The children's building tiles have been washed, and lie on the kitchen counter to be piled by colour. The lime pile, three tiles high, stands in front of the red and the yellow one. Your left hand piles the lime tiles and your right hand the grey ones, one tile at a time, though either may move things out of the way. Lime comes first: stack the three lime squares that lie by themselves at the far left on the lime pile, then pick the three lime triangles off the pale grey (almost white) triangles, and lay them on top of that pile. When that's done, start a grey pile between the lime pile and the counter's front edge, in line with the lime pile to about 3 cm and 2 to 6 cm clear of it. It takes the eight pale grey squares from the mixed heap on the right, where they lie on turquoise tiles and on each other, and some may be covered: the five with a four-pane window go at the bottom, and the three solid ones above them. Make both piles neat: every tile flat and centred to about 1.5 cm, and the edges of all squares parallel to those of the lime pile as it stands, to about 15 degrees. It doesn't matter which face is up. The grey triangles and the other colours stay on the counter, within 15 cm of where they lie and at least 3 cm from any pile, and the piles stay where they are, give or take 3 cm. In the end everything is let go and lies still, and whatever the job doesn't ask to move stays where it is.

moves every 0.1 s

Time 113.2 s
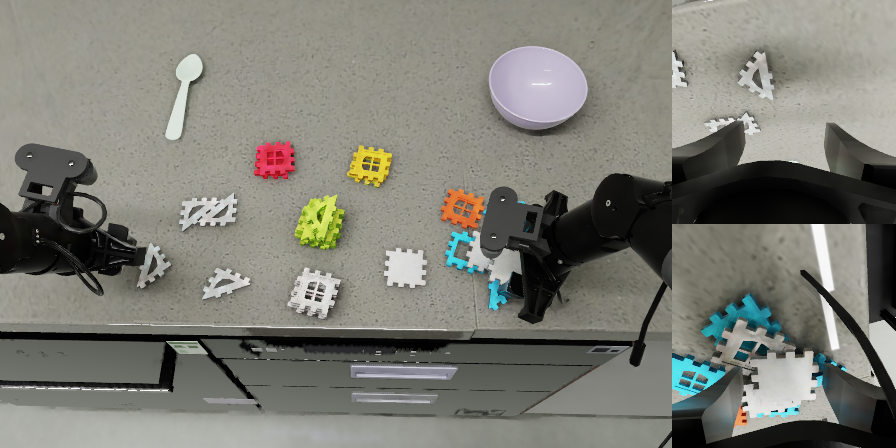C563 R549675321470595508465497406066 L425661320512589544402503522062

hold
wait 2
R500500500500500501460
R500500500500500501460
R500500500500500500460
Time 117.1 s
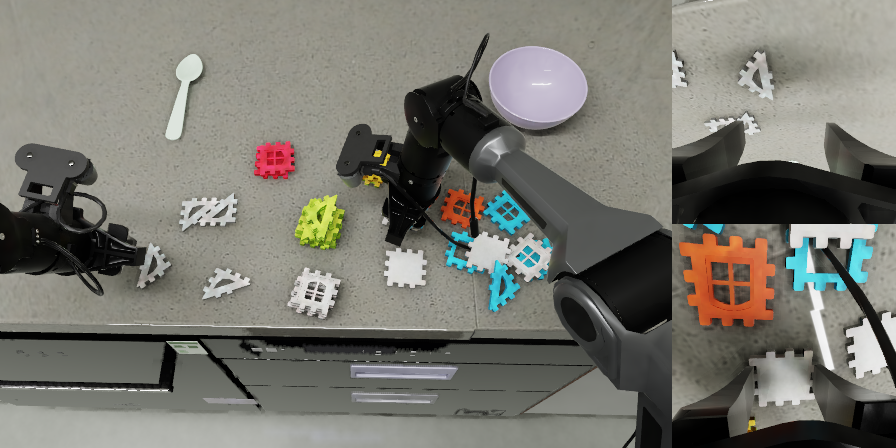C563 R517679343485599494464489407047 L425661320512589544402503522062

R498497499503498500490
R498498499503498500490
R498498499502498500490
R499497499502498500490
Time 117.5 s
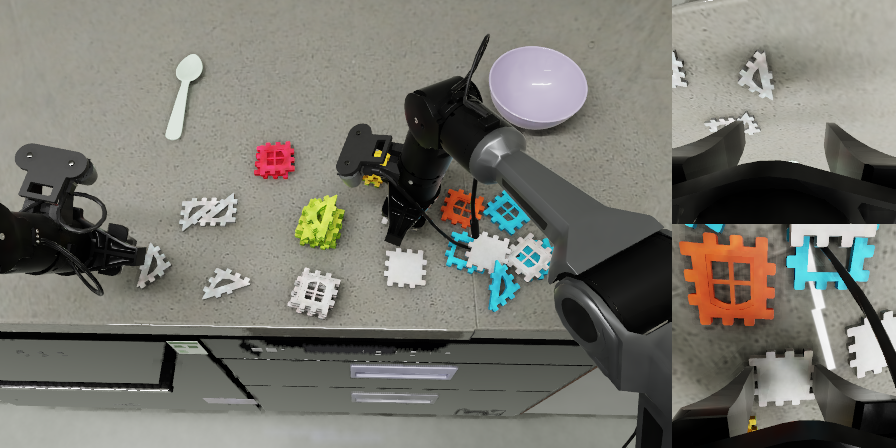C563 R517679343485599495464489407047 L425661320512589544402503522062

R499497499
R499498499
R500498499
R500498499
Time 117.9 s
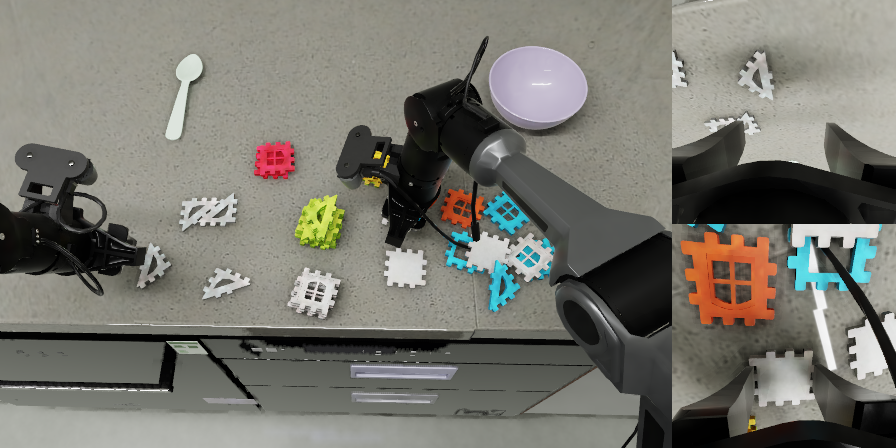C563 R517679343485599496465491407047 L425661320512589544402503522062

R499498499
R499498500
hold
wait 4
R500498501501500500520
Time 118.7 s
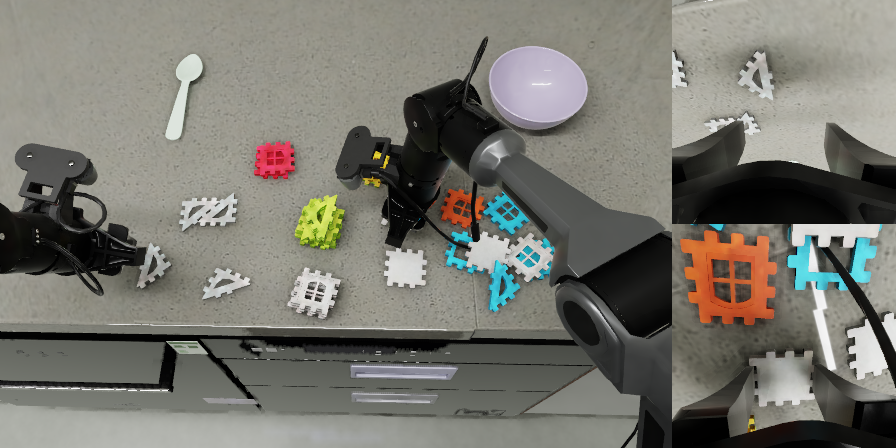C563 R516679343485599496465491407048 L425661320512589544402503522062

R500498501501500500520
R500499501501500500516
hold
hold
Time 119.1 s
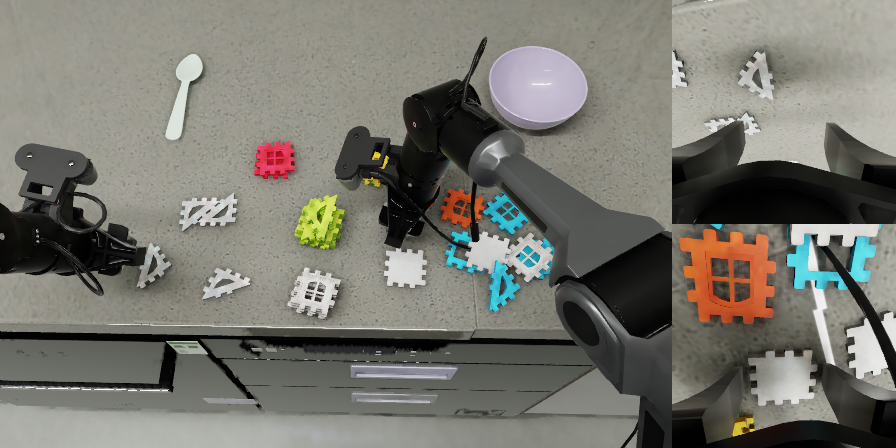C563 R516679343485599496465491407065 L425661320512589544402503522062

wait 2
R501493499
R501486499
R508475497501505501500
R516466494502510502500
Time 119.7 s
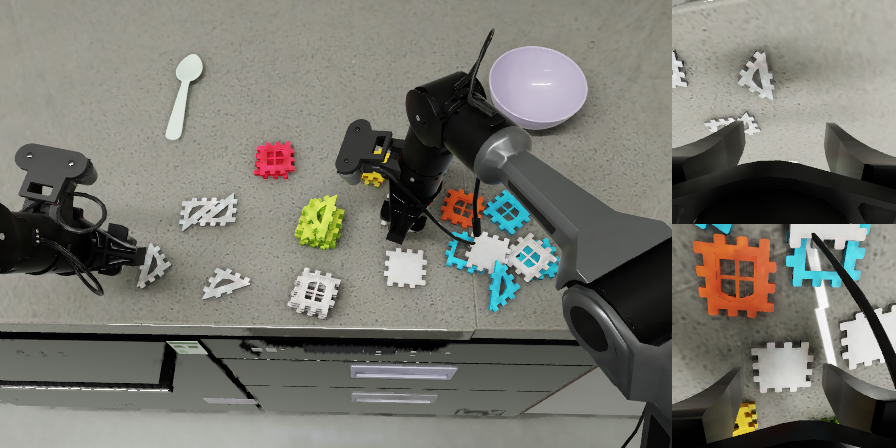C563 R517673343484599498465493407065 L425661320512589544402503522062

R527472489501530500500
R539484487498548498500
R542496487496560497500
R541502488496565497500
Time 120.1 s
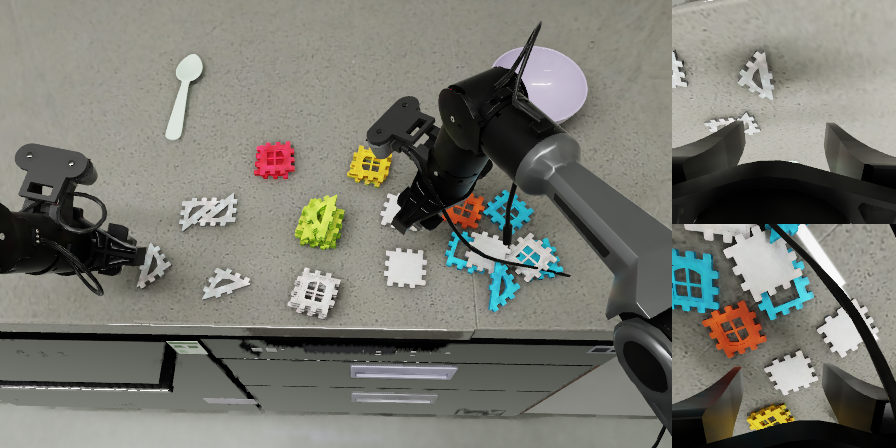C563 R528665338487599506424494435065 L425661320512589544402503522062

R538503490499567497500
R536503491501567497500
R536503491503567498500
R537503491505567498500
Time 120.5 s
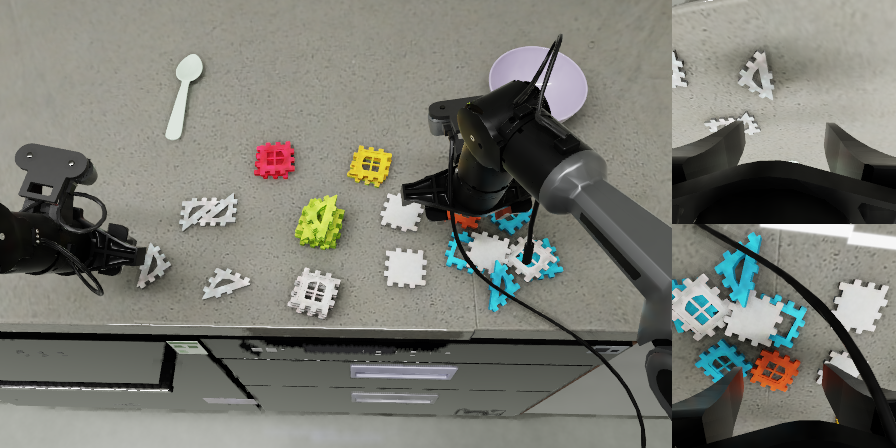C563 R540664332497599514400497504065 L425661320512589544402503522062

R542503490507567497500
R546503489508567497500
R550507487505554495500
R553512486502542494500
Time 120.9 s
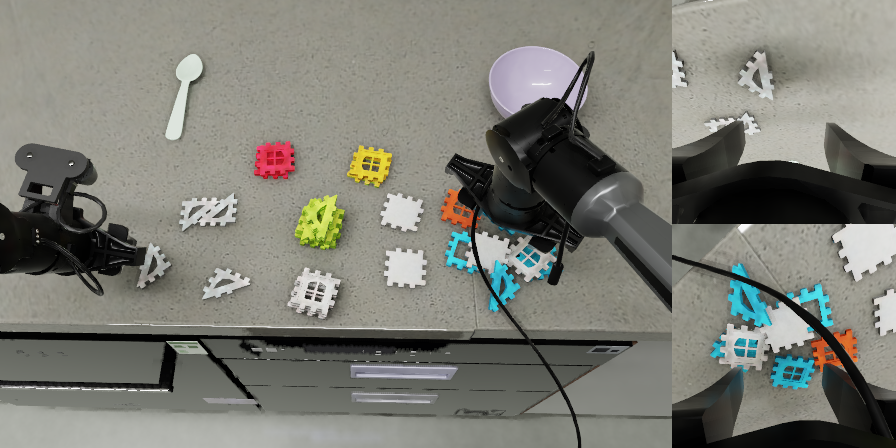C563 R552663325511597520425495566065 L425661320512589544402503522062

R541521491498523493500
R528527495495511493500
R516522499496503494500
R511517502497501495500
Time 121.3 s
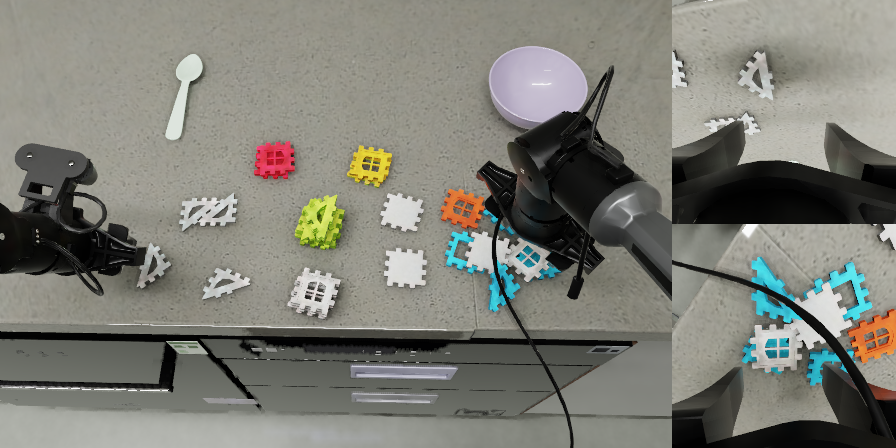C563 R558666322516597517435497576065 L425661320512589544402503522062

R510514502497501495500
R510513502497501495500
R511513502497501495500
R511512501497500495500
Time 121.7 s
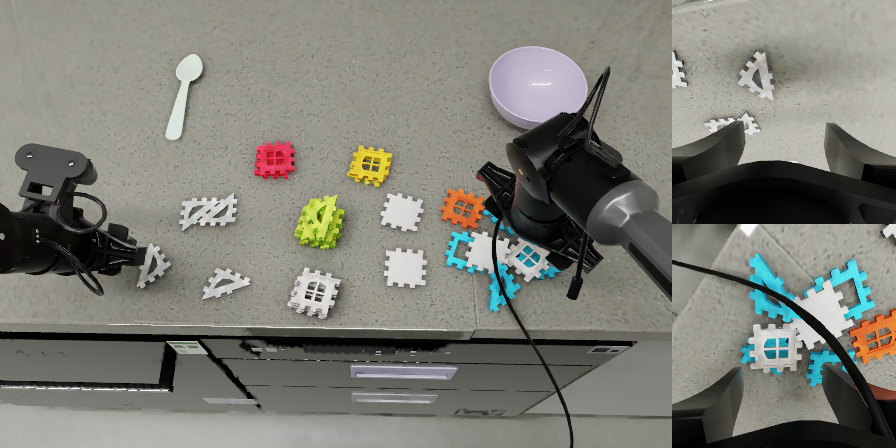C563 R559667322517597516435499576065 L425661320512589544402503522062

R509510501497500496500
R505506500
R503503500
hold
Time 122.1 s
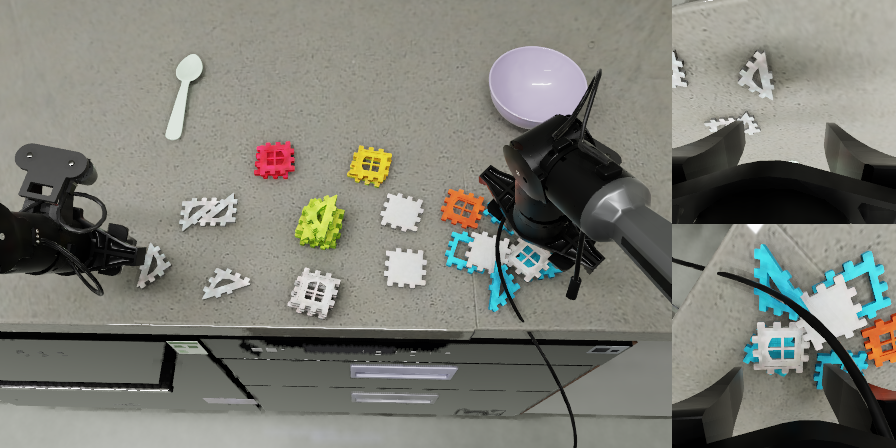C563 R560669323519597514435502576065 L425661320512589544402503522062

hold
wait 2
R501509499
R502519500
R501521501
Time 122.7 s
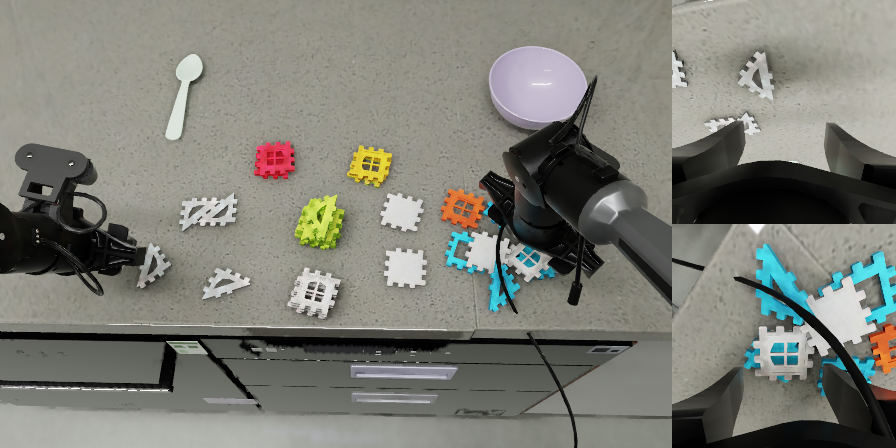C563 R561673322520597513435503576065 L425661320512589544402503522062

R501518502
R500510502
R500504501
hold
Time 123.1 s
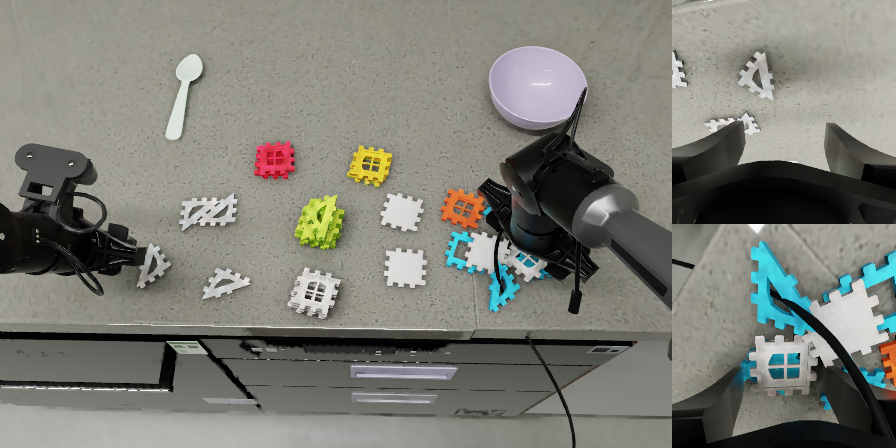C563 R561676322520597514435502576065 L425661320512589544402503522062

hold
hold
hold
R500500500500501500460
R500499500500501500460
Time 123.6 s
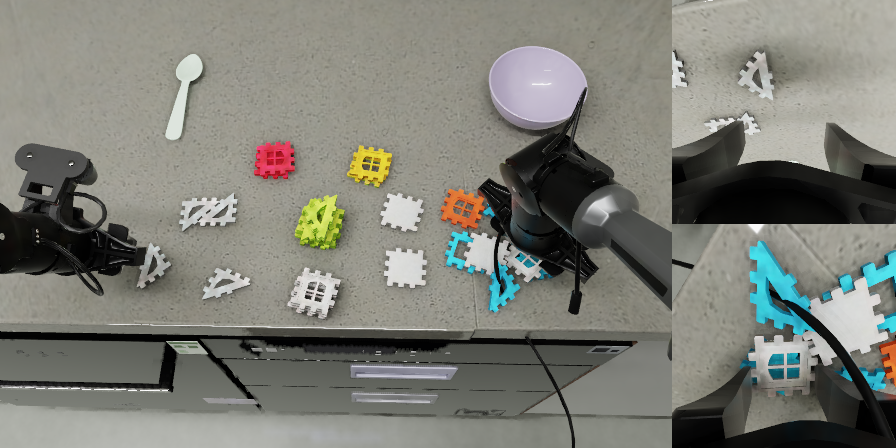C563 R561676322520597514435502576049 L425661320512589544402503522062

R500499500500500500460
R500500500500500500460
R500500500500500500460
R500500500500500500460
